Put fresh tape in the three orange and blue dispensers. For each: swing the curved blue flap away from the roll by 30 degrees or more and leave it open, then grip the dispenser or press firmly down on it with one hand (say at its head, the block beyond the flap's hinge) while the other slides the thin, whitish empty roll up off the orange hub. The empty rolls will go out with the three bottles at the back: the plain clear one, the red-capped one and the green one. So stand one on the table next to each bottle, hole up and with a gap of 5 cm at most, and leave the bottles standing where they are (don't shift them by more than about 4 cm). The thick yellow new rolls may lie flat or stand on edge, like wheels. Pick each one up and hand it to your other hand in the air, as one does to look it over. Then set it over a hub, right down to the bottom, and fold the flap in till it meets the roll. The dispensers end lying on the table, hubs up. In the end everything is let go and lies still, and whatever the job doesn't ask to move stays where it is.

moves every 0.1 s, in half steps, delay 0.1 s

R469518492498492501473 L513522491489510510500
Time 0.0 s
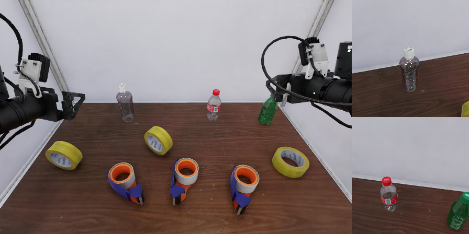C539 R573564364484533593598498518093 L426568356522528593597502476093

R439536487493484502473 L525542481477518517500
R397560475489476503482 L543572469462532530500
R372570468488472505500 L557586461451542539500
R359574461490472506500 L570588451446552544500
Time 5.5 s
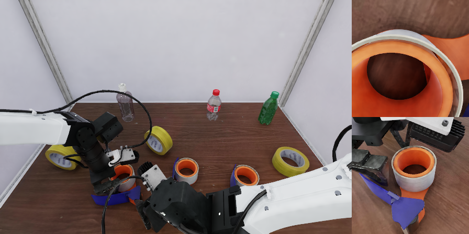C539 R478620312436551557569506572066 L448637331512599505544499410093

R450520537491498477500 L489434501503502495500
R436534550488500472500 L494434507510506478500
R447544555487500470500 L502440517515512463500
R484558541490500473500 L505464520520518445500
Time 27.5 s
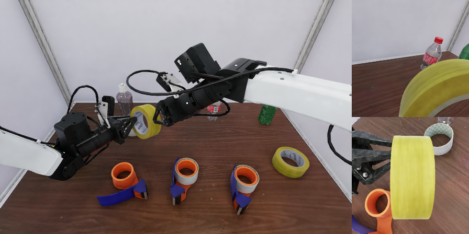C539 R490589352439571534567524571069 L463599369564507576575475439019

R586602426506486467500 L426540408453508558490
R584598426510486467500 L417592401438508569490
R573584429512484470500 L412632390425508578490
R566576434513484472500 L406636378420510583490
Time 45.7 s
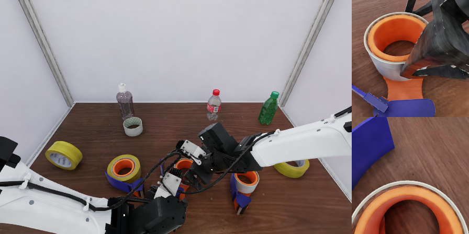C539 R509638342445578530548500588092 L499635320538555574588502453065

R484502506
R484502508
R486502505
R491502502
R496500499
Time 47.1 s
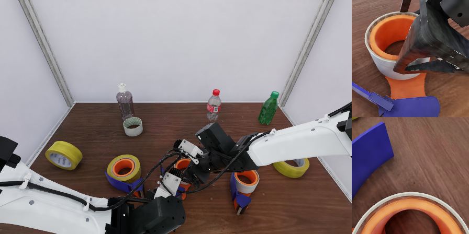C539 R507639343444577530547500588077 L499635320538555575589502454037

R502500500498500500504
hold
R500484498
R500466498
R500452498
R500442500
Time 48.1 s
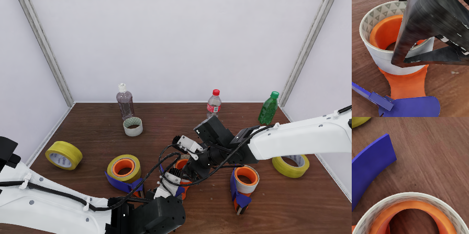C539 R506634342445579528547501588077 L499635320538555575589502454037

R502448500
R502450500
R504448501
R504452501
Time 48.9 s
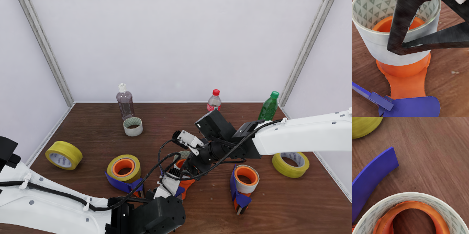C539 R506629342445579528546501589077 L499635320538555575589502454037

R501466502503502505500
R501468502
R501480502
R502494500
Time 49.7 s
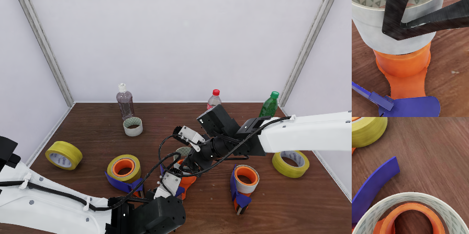C539 R506624342443577530547500588077 L499635320537555575589502454037

R500506500
R500506500
R500506500
R500506500
R500506500
R518492529500506500500 L500498500500502500530
R533478558500512500500 L500500502500500500530
R558464601500520498500 L501498502502500500525
R576456634500528498500 L503490505
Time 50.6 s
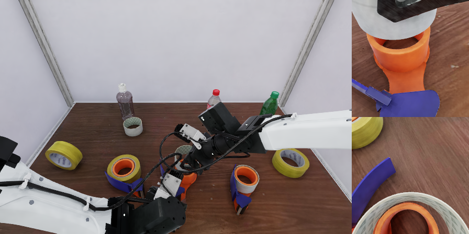C539 R508622346444577531549501587077 L498636319537557573588503453065

R589474648499530496500 L505470505505498495500
R595500643496528493500 L505452505505498495500
R594534636494526492500 L505436505505498495500
R593550634494524492500 L506424508505498495500
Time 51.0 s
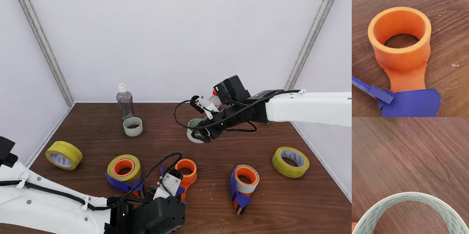C539 R521614370449575543565501576077 L498635319537558573588503452065

R585568630496524493500 L507438506505498495500
R581578629497522495500 L504462507
R565582605499518496500 L499484506
R551580587501514496500 L501492506
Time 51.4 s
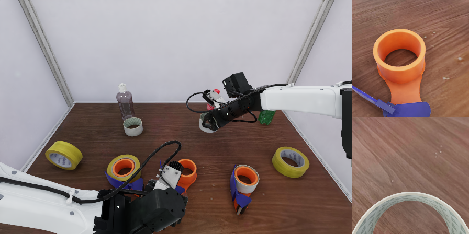C539 R534623390458577547576502565077 L499627319539556573588501453065

R530568555504506499500 L503490505
R513556538506502499500 L503488505
R506544526508500500500 L505488505
R506544518508500500500 L503488505
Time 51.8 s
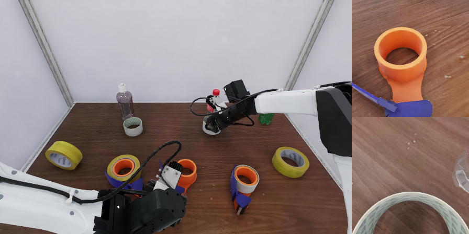C539 R538634398460578548579502561077 L499628319538557573588502453065

R508538510 L503492505
R511534505 L501496504
R511528505 L500498502
R511524505
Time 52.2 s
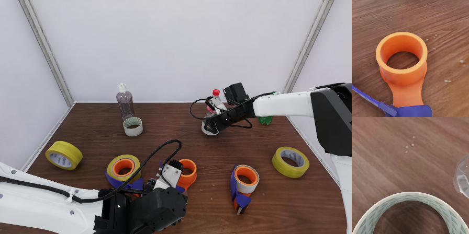C539 R538636399460577550579502561077 L499626320538555574589502454065

R512526503
R512528501
R513526499
R512518501
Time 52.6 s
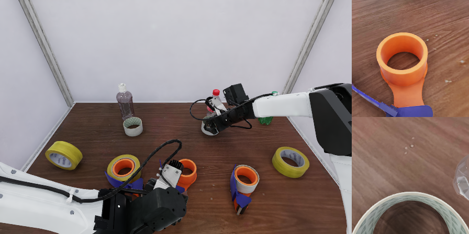C539 R538637399460576550579501561077 L499626320538555574588502453065

R508506502
R503498503
R500496502
hold
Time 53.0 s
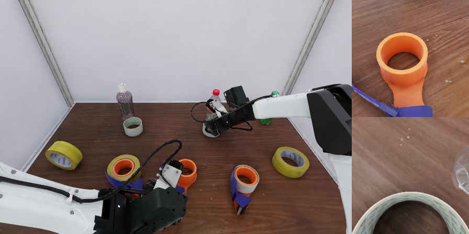C539 R539639399460577550579501561077 L499626320538555574588502453065

hold
hold
R500498500498500500516 L499488504487502485500
R500498500498500500516 L496478507475502469500
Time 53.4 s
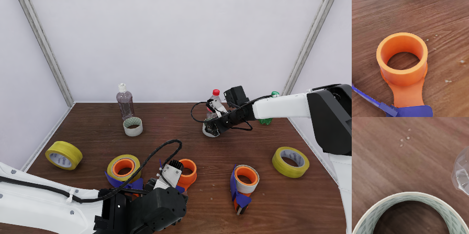C539 R539639400460577550579501562078 L499626320538555574588502453065

R500498500498500500513 L493462511457504448500
L487458509442506434500
R503478495 L487464503432510426500
R507456489 L493468496426514422500
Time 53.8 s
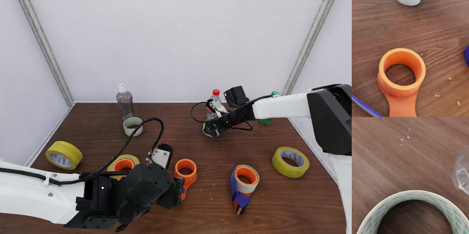C539 R539639399460577550579501562092 L497618325550555567586475456065

R520432476500502500500 L499472489423518419500
R533406465502506500500 L502468482422520417500
R564396440498518500500 L505462481422522415500
R590406417493528496500 L505454479423522413500
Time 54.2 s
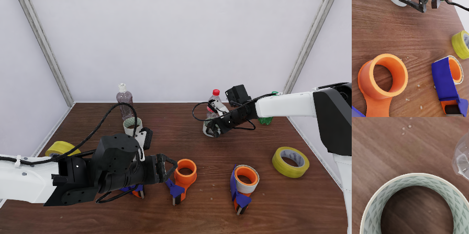C539 R542636395462579547579502561092 L493612330570550551569434470065

R614434396485540494500 L508448477426522414500
R627458387479548493500 L508444477428522416500
R631470380475552494500 L508446475438522427500
R631472380475554494500 L506454477447522438500
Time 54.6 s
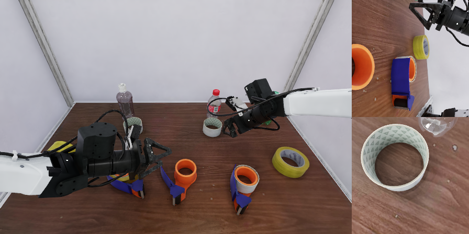C539 R557626381472583548588502548092 L492605332587533536537407494065

R631470378475554494500 L507478473463520458500
R632472374473554491500 L505502472473518475500
R625476376473552491500 L504516474480514489500
R619482377471550491500 L503520478487512495500
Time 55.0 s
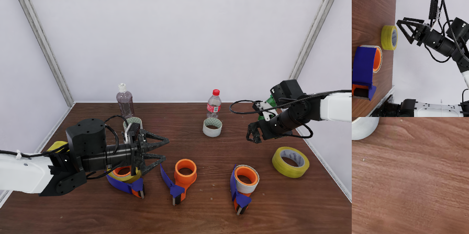C539 R576621365486588544597503526092 L493598331594517529516401506066

R599490391475542494500 L500526482488510499500
R584496403477536494500 L500530484489510501500
R552502430483526496500 L499530485491508504500
R528506453486516497500 L498520491493506502500
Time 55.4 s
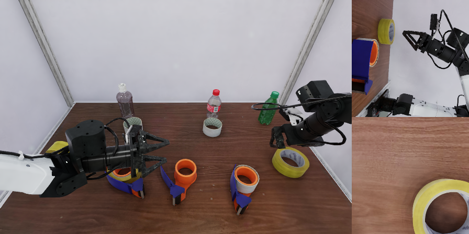C539 R591617352496592538600501507092 L494599330595516525514401510066

R512506470490510498500 L499506496
R508506477494508499500
R507504481494506499500
R506504483496506499500
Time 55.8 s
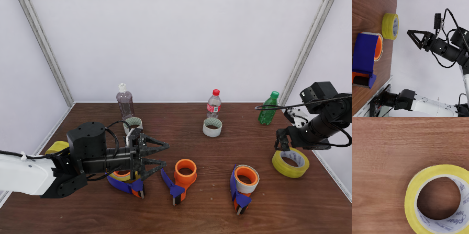C539 R593618350498594535600501504092 L493600329596517523515402512066

R505502487
R504500491
R501498496
hold
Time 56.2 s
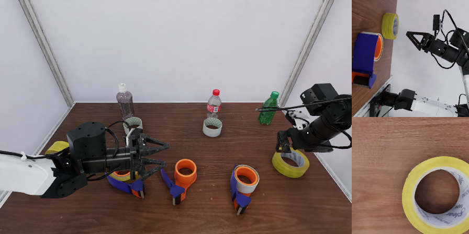C539 R593618348499594533600500501092 L493600329596517523514402512066

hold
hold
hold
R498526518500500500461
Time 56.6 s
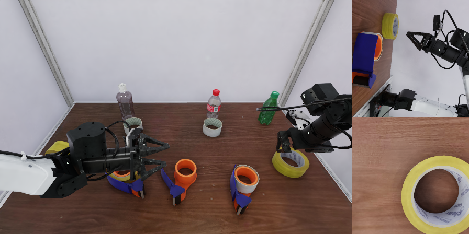C539 R593618348500594534600500501092 L493600329596517523514402512066

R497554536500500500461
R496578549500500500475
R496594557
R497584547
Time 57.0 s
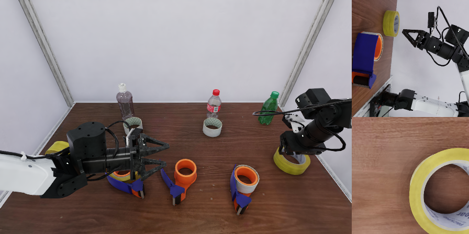C539 R593625350500595531600500501054 L493600329596517523514402512066

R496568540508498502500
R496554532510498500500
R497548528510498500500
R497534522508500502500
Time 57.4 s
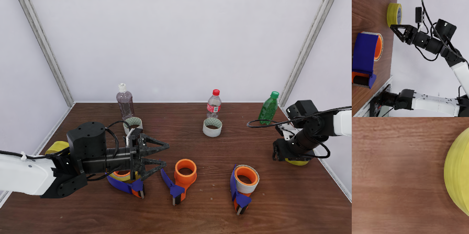C539 R593636353500595531600500501054 L493600329596517523514402512066

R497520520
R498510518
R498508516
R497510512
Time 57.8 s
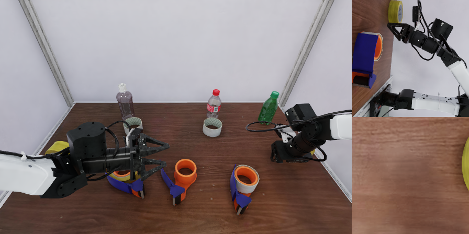C539 R593638354500594533600500501054 L493600329596517523514402512066

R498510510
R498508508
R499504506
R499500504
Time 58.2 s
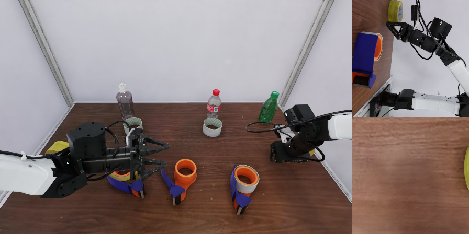C539 R593639355500594533600500501054 L493600329596517523515402512066

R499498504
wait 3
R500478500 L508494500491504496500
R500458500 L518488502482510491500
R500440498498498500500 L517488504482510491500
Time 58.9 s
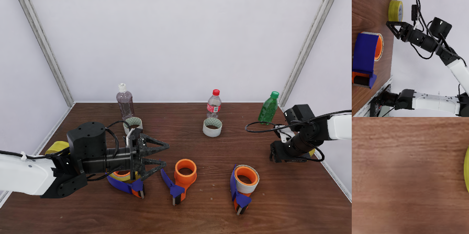C539 R593639355500594533600500500054 L494601329596517522515402512066

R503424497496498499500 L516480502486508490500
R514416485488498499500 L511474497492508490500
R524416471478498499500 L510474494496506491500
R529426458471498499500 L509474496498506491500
